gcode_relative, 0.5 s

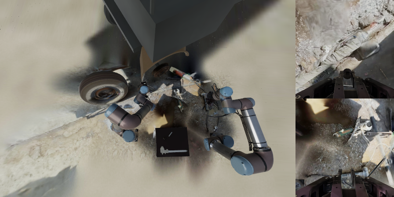R 372 -255 301, 0 1 -100, 100 -3 0, 24. L 529 327 36, 29 -9 -95, 29 96 0, 21. Camera 90 299 1480, 22 1 -97, 5 -100 0

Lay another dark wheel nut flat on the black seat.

T1 G91 G1 X0.0 Y0.0 Z0.0 A0.0 B0.0 C0.0 S24.1
T2 G91 G1 X-39.6 Y-74.3 Z45.0 A-0.6 B-0.7 C-10.4 S0.0
